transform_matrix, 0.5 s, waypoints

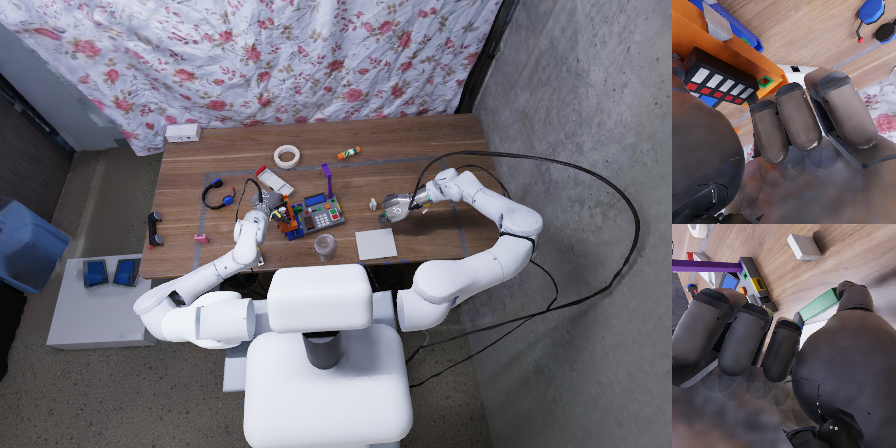R 491 -243 93, 55 19 -82, 23 -97 -7, 45, tips -49 -128 238, -49 -185 243, -20 -140 138, -1 -142 133, 16 -149 128. L 478 155 146, 0 0 -100, 95 31 1, 63, tips -93 127 214, -95 207 218, -43 152 124, -25 150 119, -8 162 112. Camera -192 -21 1305, 47 -1 -88, -6 -100 -1
right matrix: 0.806 0.228 0.547 0.491 0.147 -0.971 0.188 -0.243 0.574 -0.071 -0.816 0.093; gripper: 0.045; thumb: -0.049 -0.128 0.238; index: -0.049 -0.185 0.243; middle: -0.020 -0.140 0.138; ring: -0.001 -0.142 0.133; little: 0.016 -0.149 0.128
left matrix: -0.314 0.950 0.005 0.478 0.950 0.314 0.003 0.155 0.001 0.006 -1.000 0.146; gripper: 0.063; thumb: -0.093 0.127 0.214; index: -0.095 0.207 0.218; middle: -0.043 0.152 0.124; ring: -0.025 0.150 0.119; little: -0.008 0.162 0.112

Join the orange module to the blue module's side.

right matrix: 0.806 0.228 0.547 0.491 0.147 -0.971 0.189 -0.243 0.574 -0.072 -0.816 0.093; gripper: 0.000
left matrix: -0.312 0.950 0.003 0.476 0.950 0.312 0.003 0.196 0.001 0.004 -1.000 0.092; gripper: 0.019; thumb: -0.093 0.126 0.214; little: -0.008 0.162 0.111
